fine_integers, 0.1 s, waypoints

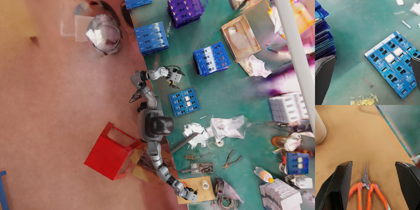R 268 -476 73, 52 -32 -79, -40 -91 10, 46. L 152 283 238, 75 -28 -59, -35 -94 1, 82. Camera 84 116 2019, -4 1 -100, 100 5 -4
26763,-47620,7264,27279,-5215,8859,4639,15206,28346,23762,26233,-4604,13237,8180

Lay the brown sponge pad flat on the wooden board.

28666,-46979,8612,26528,-3683,9737,4692,15207,28336,23764,26233,-4614,13236,8180
